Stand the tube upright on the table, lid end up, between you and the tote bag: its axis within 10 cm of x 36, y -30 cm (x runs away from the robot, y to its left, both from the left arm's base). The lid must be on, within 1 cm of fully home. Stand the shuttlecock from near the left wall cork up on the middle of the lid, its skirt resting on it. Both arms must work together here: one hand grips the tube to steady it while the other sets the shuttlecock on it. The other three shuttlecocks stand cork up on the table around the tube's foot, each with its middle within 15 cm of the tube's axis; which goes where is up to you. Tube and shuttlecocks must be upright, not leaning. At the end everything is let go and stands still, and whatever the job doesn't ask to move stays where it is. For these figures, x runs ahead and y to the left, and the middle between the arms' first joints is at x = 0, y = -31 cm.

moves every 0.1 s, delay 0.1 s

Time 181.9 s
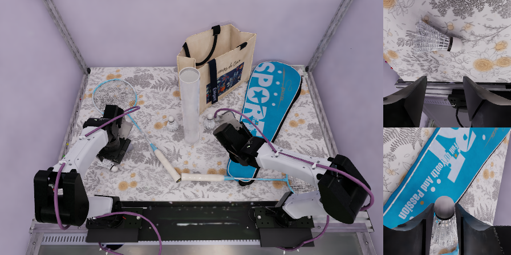C559 R549711366519555581578441521030 L419720346478596514591526466050

R456482505524500518490 L499498500492523503500
R460484505522500517490 L499498499493521503500
R457487503521499518490 L499498498492522503500
R455488503521499520490 L498499498492523504500
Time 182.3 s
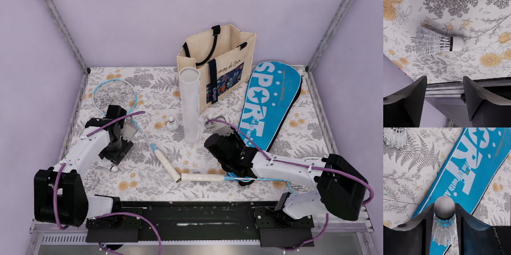C559 R537709365510543590584448516030 L419719346478596515582527450050

R460488503518500519490 L498499497492520503500
R456488501518499522490 L498500496492522503500
R454486501518499524490 L499500495492523503500
R460487501516499522490 L499501495492521503500
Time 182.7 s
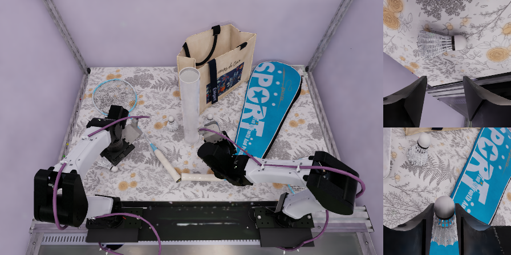C559 R526709364501532595589457514030 L419719347477596515571527435050

R456490499515498524490 L499501494492523503500
R455489498515498526490 L498502493491524504500
R461489499513499523490 L498503492491521503500
R460493497512498524490 L498503492491523504500
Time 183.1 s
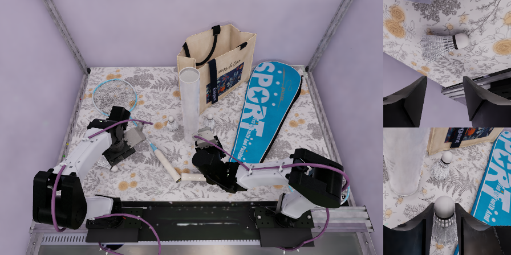C559 R515710363492522597594470514030 L419718348478596516556526422050

R460493497511498526490 L498503493490525504500
R458501496510497527490 L499504492489528505500
R458509494509496526490 L499503493489530505500
R468513496508497523490 L499504493489531505500
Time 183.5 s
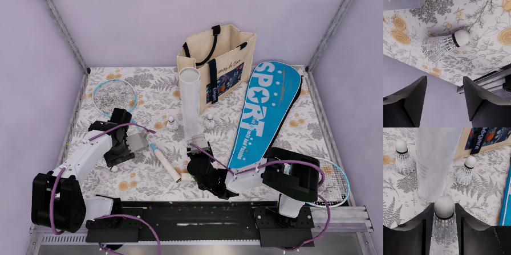C559 R504714361486514598597484516030 L419718348478596517538524411050

R478514498507499520490 L498504493489531505500
R486503500505500517490 L498504493490524504500
R491501500505500514490 L499504493490524504500
R493501499504500512490 L499505493490525504500
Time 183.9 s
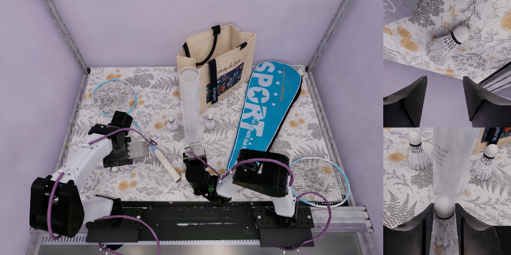C559 R498722361483509598598493518030 L419718348478596517514521403050

R495502499503500509490 L499505492491521503500
R497504498502500507490 L499505492490522504500
R497501498502500507490 L500505493490525504500
R497500498502500506490 L500507492489528505500
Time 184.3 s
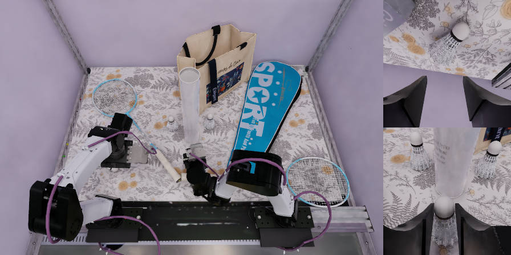C559 R498724361483507598598497518030 L418718348478596518496518402050

R497501498502500505490 L499508492488530505500
R497499498502500504490 L500508493489529505500
R497499498502500504490 L500509494489528505500
R497499497501500503490 L500511493490524504500
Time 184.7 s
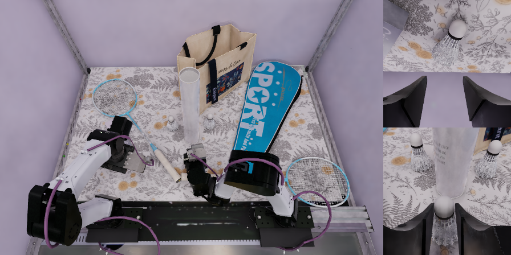C559 R498724361483506598599499517030 L418719348478596518472511405050

R497499497501499503490 L500512494491522503500
R497499497501499503490 L500513495493516502500
R497499497501499503490 L500514497494511501500
R497499497501499503490 L501514498496507500500
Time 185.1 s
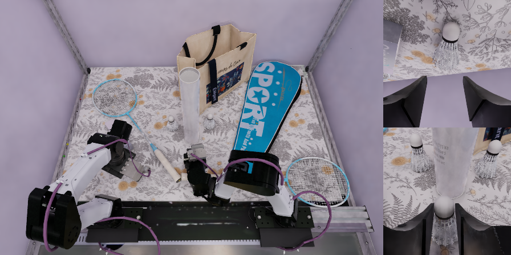C559 R498724361483506598599499517030 L418721347477596517455505411050

R497499497501499503490 L501513498496505500500
R497499497501499503490 L500512497496504500500
R497499497501499503490 L500509496496503500500
R497499498501499503490 L500508496496502500500
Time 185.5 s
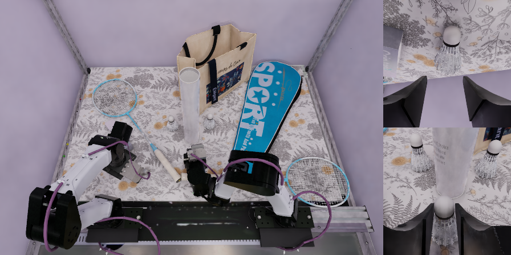C559 R498724361483506598599500517030 L418723347478596518452505412050

R498499498 L500508495496502500500
L500508495495502500500
L499507495495502500500
L499507495495502500500
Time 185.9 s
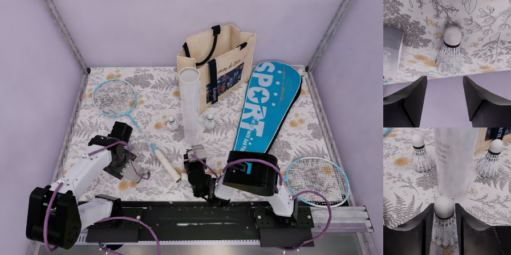C559 R497724361482505598598501518030 L419723347478596518452505413050

L500507495495502500500
L500507495495502500500
L500507495495502500500
L500507495495502500500
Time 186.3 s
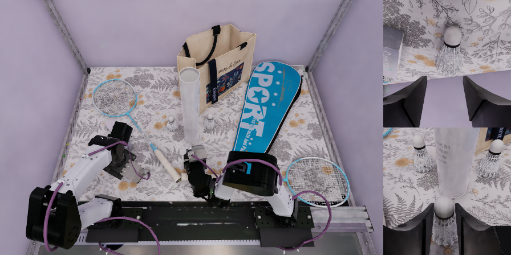C559 R497724360482505598598502518030 L419723347478596518452505413050

L500507495495502500500
L500507495495502500500
L500506495496502500500
L500505495497501499500
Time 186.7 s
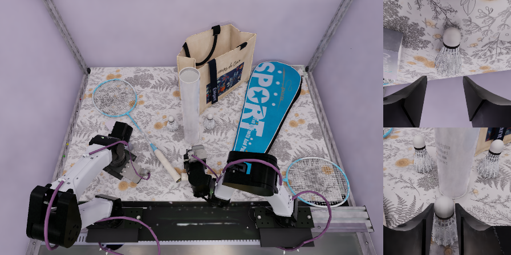C559 R497724360482505598598502518030 L419724347477596517451503413050

L500503496
L500502497
L500502498
L501502498
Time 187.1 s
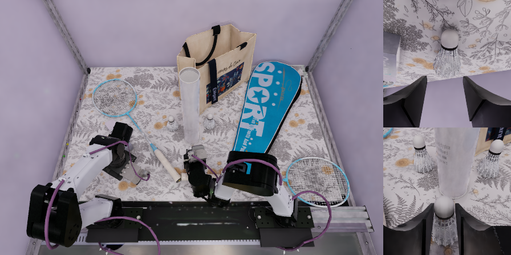C559 R497724360482505598598502518030 L418724347477596516450502413050

L501502498
L501502498
L501502497
L501502498
L501502497
L501502498
R500500500500500500526 L501509496
R500500500500500500526 L501517495
R500500500500500500525 L501525495499501499500
L502529498
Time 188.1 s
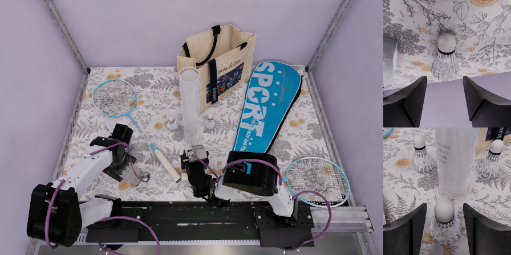C559 R497724360482505598598502518054 L418727345477596514450501413050

L503528502
L504525505
R501492493 L504519507503501499500
R503484486 L504515508503501498500
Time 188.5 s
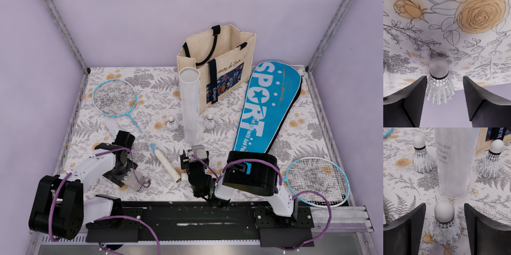C559 R497724360482505598598502518056 L417736344476596512450498414050

R506471481500499502500 L503508507503500498500
R508456481500497505500 L503504505
R508456487500498507500 L503501504
R511457494499495508510 L503501502
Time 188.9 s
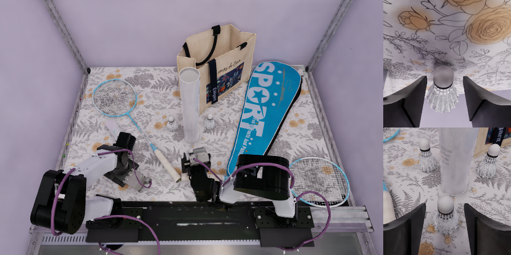C559 R498716355479504598598504521056 L418738345477596514450501414050

R512462499499492508510 L502501500
R514462500499488507508 L502501500
R511456504500485510519 L502501499
R509455508501483511518 L502501499
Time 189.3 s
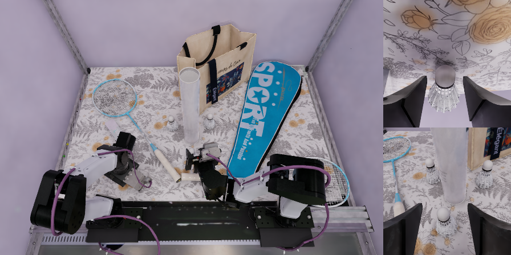C559 R502703353473501596595514527068 L418738345477596515450501414050

R506463507501483509513 L502501499
R504466507503481508500 L502501499
R503466506505479507500 L502501499
R503469506505480506500 L502501499
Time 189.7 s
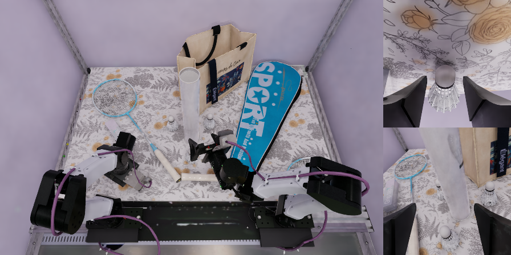C559 R507690357462494592589524538084 L418738345477596515450501414050

R503464506507479507500 L501501499
R501461505509478506500
R500467504509479505500
R500464504511478503500
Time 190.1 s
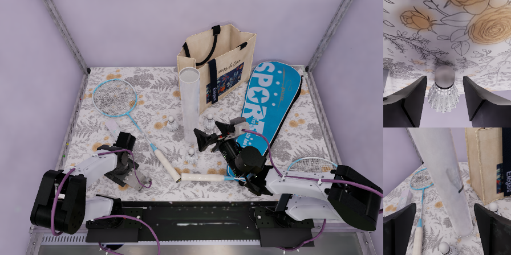C559 R512678362452484586581528551084 L418738345477596515450501414050

R499461502512477502500
R498461501512478502500
R499452502514478502500
R497443502517477502500
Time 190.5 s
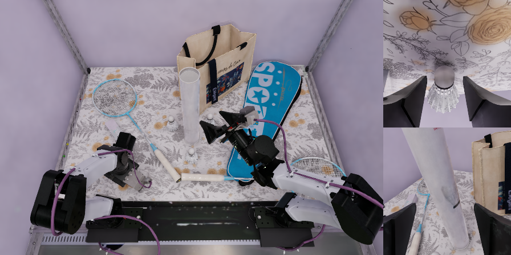C559 R515672367441477578574524563084 L418739345477596515450501414050

R497446500516479502500
R497449501516480500500
R494455498515481498500
R495457498515483498500
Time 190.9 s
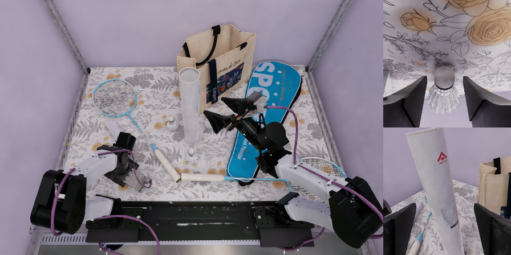C559 R516661370431469565564517575084 L418739345477596514449501414050

R496459499514486498500
R495464499512488499500
R494468499511489499500
R496471500510491499500
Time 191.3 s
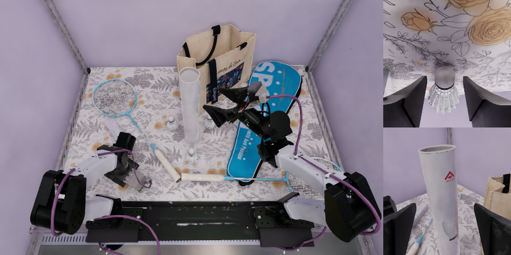C559 R515654372423466554555508583084 L418739345477596515449501414050

R499474498509494500500
R498476498507496501500
R496479499506497501500
R494480501506498501500
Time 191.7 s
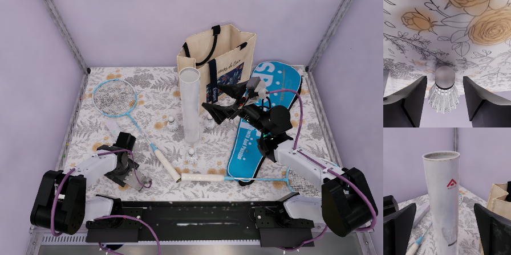C559 R514652373420466549551505586084 L418739345477596515449501414050

R494481503506498501500
R495482501505498502500
R497481498506498502500
R498480496506499502500
